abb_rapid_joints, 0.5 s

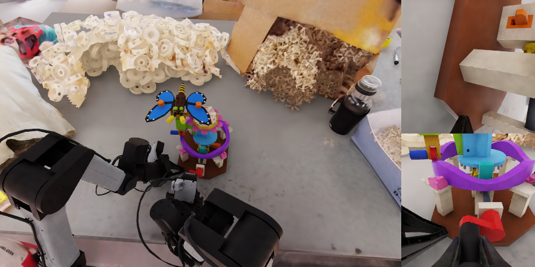R joints 59 106 23 56 58 23, 291 -21 70, 97 -3 -24, -3 -100 1, 16. L joints -17 109 36 33 36 -58, 350 21 19, 42 -74 -53, 18 -50 85, 0. Camera -48 -95 761, 60 7 -80, 12 -99 0
T_ROB_R: MoveAbsJ [59.2,106.0,23.3,56.1,57.9,22.6], vmax, fine, tool0;
T_ROB_R: g_MoveTo 16.4;
T_ROB_L: MoveAbsJ [-17.0,109.2,36.2,32.6,35.8,-58.0], vmax, fine, tool0;
T_ROB_L: g_MoveTo 0.0;

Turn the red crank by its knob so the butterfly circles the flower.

T_ROB_R: MoveAbsJ [57.5,99.8,21.8,54.0,61.4,21.8], vmax, fine, tool0;
T_ROB_R: g_MoveTo 1.4;
T_ROB_L: MoveAbsJ [-17.0,110.5,35.4,29.3,34.1,-58.2], vmax, fine, tool0;
T_ROB_L: g_MoveTo 0.3;
